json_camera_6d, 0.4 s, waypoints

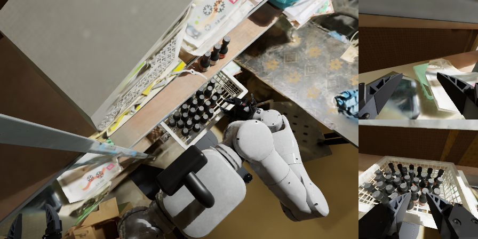R 225 -71 1014, -66 -36 66, 59 -80 15, 36. L -439 282 614, -34 -84 43, 94 -34 8, 90. Camera 858, 0 -19 -98
{"right": {"position": [0.225, -0.071, 1.014], "rotation": [-0.476, -0.484, -0.734, 0.585, -0.798, 0.146], "gripper": 0.036}, "left": {"position": [-0.439, 0.282, 0.614], "rotation": [-0.084, -0.429, -0.899, 0.937, -0.341, 0.075], "gripper": 0.090}}

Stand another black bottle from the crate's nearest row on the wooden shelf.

{"right": {"position": [0.199, -0.032, 1.036], "rotation": [-0.452, -0.519, -0.726, 0.634, -0.759, 0.148], "gripper": 0.037}, "left": {"position": [-0.439, 0.282, 0.614], "rotation": [-0.084, -0.429, -0.899, 0.937, -0.341, 0.075], "gripper": 0.090}}
